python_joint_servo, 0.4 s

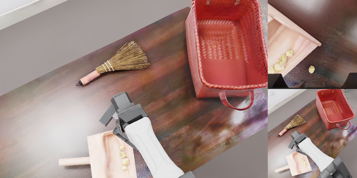R joints -20 96 68 -61 0 -28, 234 -109 67, 1 -1 -100, 13 -99 1, 40. Camera 162 14 1005, 23 -24 -94, -72 -69 0
arm.servo_j([-0.352, 1.681, 1.191, -1.070, 0.008, -0.487])
arm.gripper.move(0.040)

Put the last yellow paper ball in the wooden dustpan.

arm.servo_j([-0.352, 1.683, 1.175, -1.069, -0.001, -0.493])
